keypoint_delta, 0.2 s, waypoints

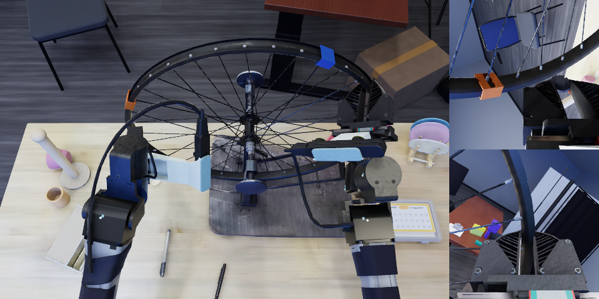R 261 565 448, 14 -30 94, 75 -59 -30, 18. L -215 708 412, -17 51 85, -3 86 -52, 28. Camera 1117, -2 88 48, 100 3 0

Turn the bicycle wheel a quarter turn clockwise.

R521530497505499499506515504 L500500500500494503500505496
